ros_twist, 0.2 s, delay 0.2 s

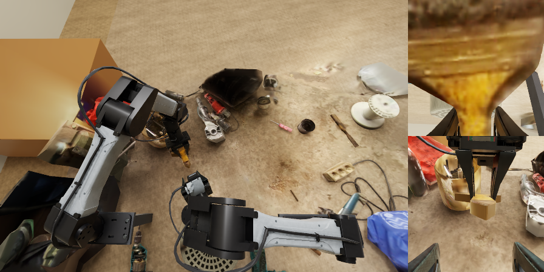R 166 62 321, 82 41 -40, 46 -89 2, 60. L 278 105 272, -51 -23 -83, 42 -91 -1, 30. Camera 55 -1 1045, 37 2 -93, 1 -100 -1

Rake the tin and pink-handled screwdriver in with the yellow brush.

right_twist: {linear: {x: 0.090, y: 0.045, z: -0.038}, angular: {x: 0.06, y: -0.02, z: -0.07}}
right_gripper: {position: 0.060}
left_twist: {linear: {x: 0.000, y: 0.000, z: 0.000}, angular: {x: 0.00, y: 0.00, z: 0.00}}
left_gripper: {position: 0.000}
